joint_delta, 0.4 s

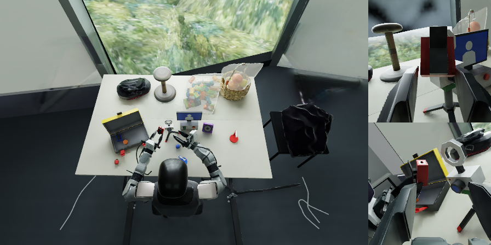R joints -24 -26 17 -12 64 24 14, 333 9 162, 60 79 7, 71 -49 -50, 52. L joints -6 36 -14 -10 -26 -14 -7, 344 113 153, 87 -45 21, -43 -89 -14, 34. Camera -144 -41 1193, 47 1 -88, 1 -100 0

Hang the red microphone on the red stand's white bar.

R486539532557455427601499 L467461462570558395458466
